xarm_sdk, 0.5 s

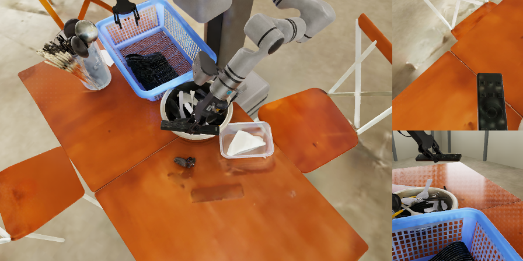R 280 -83 205, 36 77 -52, 91 -42 0, 56. L 396 413 219, 59 -13 -80, -62 -70 -35, 34. Camera 629 697 916, -30 -33 -89, -75 66 0
right.set_servo_cartesian([279.6, -83.5, 204.8, 179.7, -58.4, 65.3])
right.set_gripper_position(723)
left.set_servo_cartesian([395.8, 413.4, 218.5, -156.3, -29.6, -53.6])
left.set_gripper_position(441)

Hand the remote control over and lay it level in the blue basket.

right.set_servo_cartesian([280.7, -21.6, 204.1, 171.0, -55.6, 79.5])
right.set_gripper_position(739)
left.set_servo_cartesian([396.5, 374.6, 221.2, -152.3, -28.0, -64.9])
left.set_gripper_position(0)
